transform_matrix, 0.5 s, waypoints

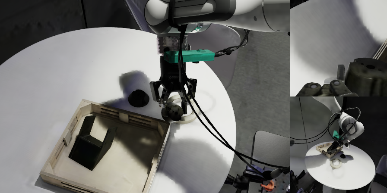R 472 -119 120, -25 65 -72, 80 55 22, 54. Camera 385 450 884, 19 -61 -77, -95 -30 0
matrix: -0.539 0.804 -0.250 0.472 0.525 0.553 0.647 -0.119 0.659 0.218 -0.720 0.120; gripper: 0.054

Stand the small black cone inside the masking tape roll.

matrix: -0.154 0.934 -0.321 0.462 0.391 0.356 0.849 -0.213 0.907 0.005 -0.421 0.089; gripper: 0.013
